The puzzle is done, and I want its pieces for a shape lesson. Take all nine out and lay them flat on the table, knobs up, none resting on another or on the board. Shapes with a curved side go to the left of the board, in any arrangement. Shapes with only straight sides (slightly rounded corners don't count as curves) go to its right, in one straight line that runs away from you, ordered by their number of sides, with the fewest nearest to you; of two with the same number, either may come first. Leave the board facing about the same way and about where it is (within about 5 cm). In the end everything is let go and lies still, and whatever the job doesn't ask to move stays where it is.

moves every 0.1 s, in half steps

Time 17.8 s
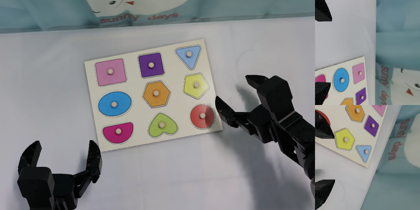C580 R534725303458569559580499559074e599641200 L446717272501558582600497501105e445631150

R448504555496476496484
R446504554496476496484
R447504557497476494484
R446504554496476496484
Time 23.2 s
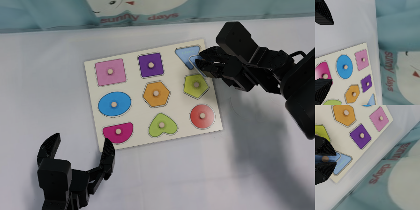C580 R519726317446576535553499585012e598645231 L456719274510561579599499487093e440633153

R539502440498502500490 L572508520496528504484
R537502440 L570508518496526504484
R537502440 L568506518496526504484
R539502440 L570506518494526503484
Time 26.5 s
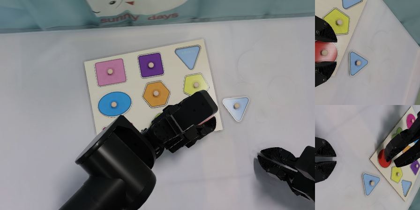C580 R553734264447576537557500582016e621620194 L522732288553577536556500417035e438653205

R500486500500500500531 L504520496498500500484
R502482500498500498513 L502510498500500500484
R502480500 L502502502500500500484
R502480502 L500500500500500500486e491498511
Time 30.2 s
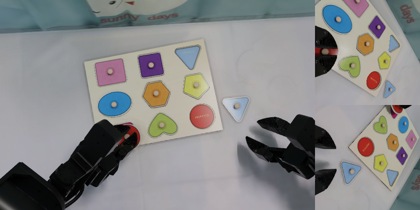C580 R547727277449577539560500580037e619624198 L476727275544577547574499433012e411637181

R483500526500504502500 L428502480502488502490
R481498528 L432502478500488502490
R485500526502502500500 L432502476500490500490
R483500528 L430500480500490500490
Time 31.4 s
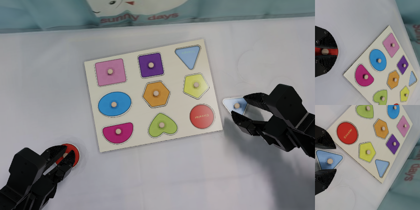C580 R540728291451577541564500576038e612634205 L443730265533577555585500448012e403623169

R491504511 L483514494
R495504508 L489510495500496500490
R493506505 L492510497
R493508505 L494512499
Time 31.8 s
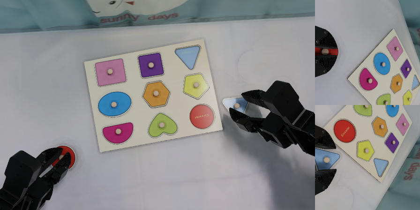C580 R539729293451577542565500576038e611635206 L440732264532577555586500450012e404624168

R496508504 L496512500
R495506506 L498512502
R493506505 L498512500
R494502503 L500506500
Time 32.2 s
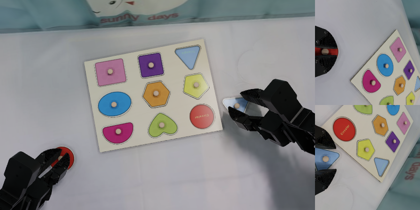C580 R539731294451577542565500576038e610636207 L439735263532577555586500450012e405625169

R496500500 L502502502
R496500500
R496500500
hold
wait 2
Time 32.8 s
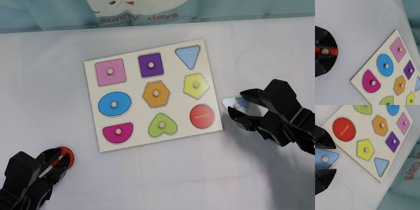C580 R539731294451577542565500576038e610636207 L440735263532577555586500450012e405625169

hold
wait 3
R498514504500502500492 L500500500500500500527
R497528506500502500492 L500500500500500500527
R500524502500500500484 L500500500500500500522
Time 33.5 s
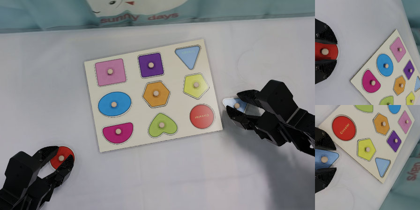C580 R538733294451577542565500576032e609638208 L440735264532577555586500450029e405625169

R502512500500500500484 L500500500500500500508
R500502500500500500484 L500498500
R500500500500500500486 L500496500
R500500502500500500488 L500492500
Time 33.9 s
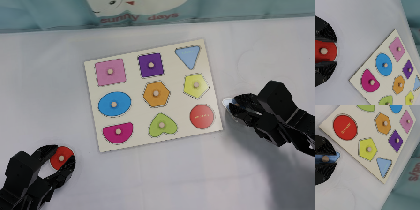C580 R538735294451577542565500576013e608638208 L440734264533576556586500449037e405625169

R500500502500500500491 L496490498
R500490500500500500492 L496484498
R500482498500500500495 L496482498
R514464502500500500495 L498472498
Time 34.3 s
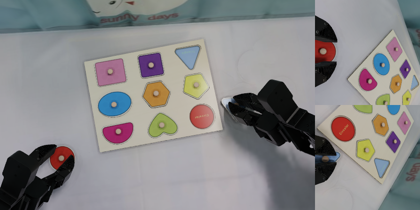C580 R538732294451576542565500576012e609637208 L440731264532577556586500450037e403623168

R528450505 L498464498
R521466506 L498476500
R510490501 L498492498
R502500496 L496500496
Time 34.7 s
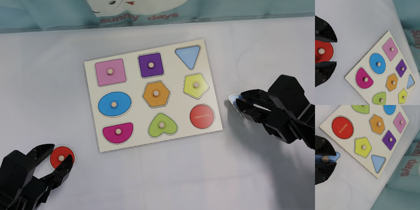C580 R541727295451576542565500576012e612635207 L440727264533576556586500449037e402620167

hold
hold
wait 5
R508500485 L529500511500504500500
R513500471 L558500521500508500500
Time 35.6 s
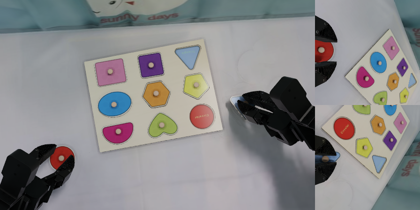C580 R542727293451576542565500576012e613633206 L443727264533577554585500448037e402621168

R514502463500498500490 L574496526500510498500
R512502463 L574496526500510498500
R514502463500498498490 L573496528502510498500
R514500463 L574496526502510498500
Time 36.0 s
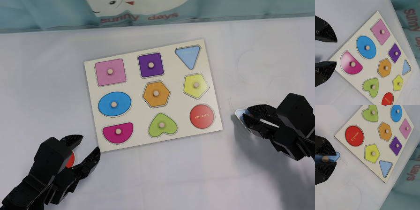C580 R544727287451577541564500577012e616630202 L455727268536577552582500443037e405627172

R514500463500496500490 L572498526500510498500
R516500462 L574498526500510498500
R516502462 L573496528502510500500
R515502459500498500490 L574496526502512500500
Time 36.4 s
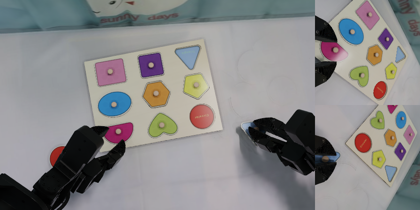C580 R547727279450577541563500578012e618625198 L469727273540577550578500438037e410634177

R515504459 L574496526502512498500
R519506460500496500490 L572496526500510498500
R519512460 L570500524500510500500
R518516462 L566500523502508500500
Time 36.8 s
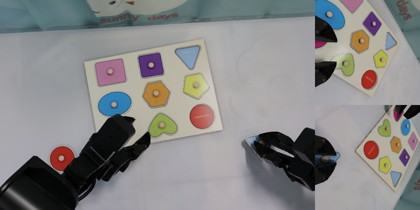C580 R551728271449576540561500579012e620621194 L485727278544577547573500431037e416641185

R514516467498498498490 L554502518500508498500
R509512477 L537502514
R506512485 L527504513500504500500
R504514484 L527506509
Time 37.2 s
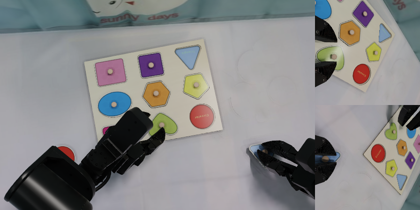C580 R553730267449577539560499580012e621619193 L492728281546577545570499429037e420645189

R504514484 L525506509500504500500
R501512488 L521506508
R501510490 L517504508502504500500
R499506494 L510502503
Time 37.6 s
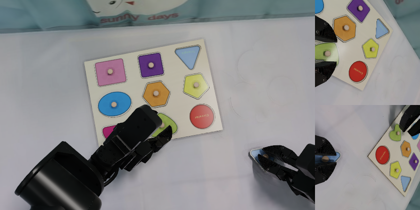C580 R553732265449577539560500580012e620620193 L496729282547577544569500428037e422646191

R498506498500498500490 L508504503
R500508498 L510506503
R500510498 L511508505
R498510498 L511508505
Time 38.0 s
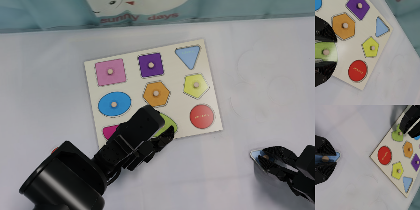C580 R554734264449577538560500580012e620620193 L497730282547577544569500427037e423647192

R496506498 L508504505
R496502500 L506500503
L504498502
L504498502
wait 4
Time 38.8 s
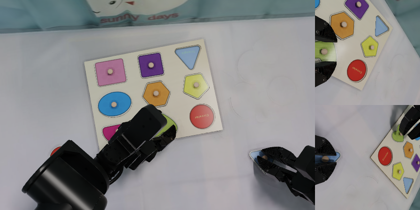C580 R553735264449577538560500580012e619621193 L498731282547576544569500427037e424647192

hold
R500500500500500502527 L500512500500500500492
R500500500500500500527 L500524498500500500492
R502500500500500500522 L498520498498500502484
R500500500502500500509 L498510498498500502484
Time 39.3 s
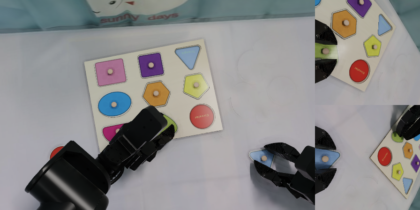C580 R553735264448577538559500580036e619621193 L498734282547577544569500427024e425648193

R502498500 L500502502500500500484
R500496498 L498502498500500500486
R500492500 L500502498500500500489
R504490500 L500502498500500500491
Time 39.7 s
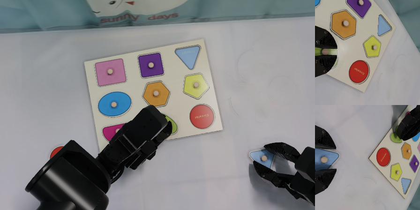C580 R553733264448576539559499581037e620620192 L498734283547577544569500427012e425648193

R504484500 L500492498500500500495
R504482500 L500484498500500500495
R504472500 L486468496500500500495
R504464500 L473456493
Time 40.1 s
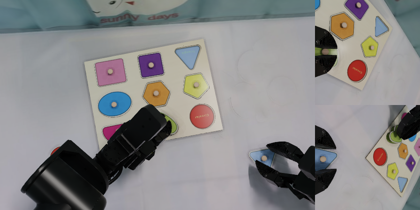C580 R553729264448576539559499580037e621617192 L496729282547577544568500427012e423647192

R502476500 L480472496
R502492500 L494492497
L499502494
L498502496
